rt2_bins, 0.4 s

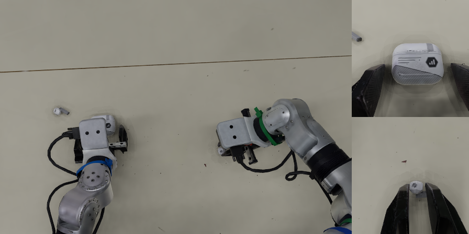R 276 -88 34, -16 59 -79, 97 25 -1, 14. L 331 160 13, 79 3 -61, 3 -100 0, 70. Camera 81 17 940, 28 -1 -96, -4 -100 0

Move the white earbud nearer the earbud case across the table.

0 128 127 121 129 128 147 227 128 128 128 128 128 128 38
